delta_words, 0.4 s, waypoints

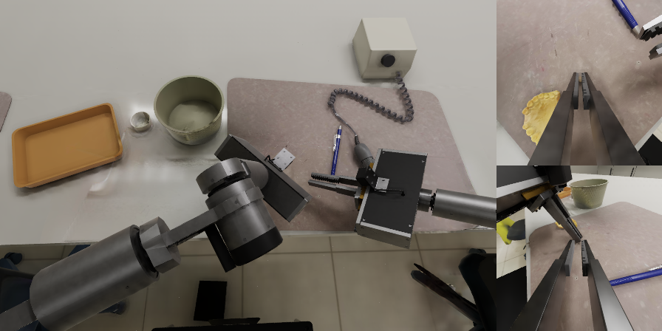R 140 499 195, -82 45 36, 44 8 89, 10. L 77 538 218, 33 87 36, 72 0 -69, 5. Camera 555, 1 91 41, 100 -1 0

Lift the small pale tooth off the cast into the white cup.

R tipaway 0 close 8 L left 12 up 34 near 4 ccw 1 close 3
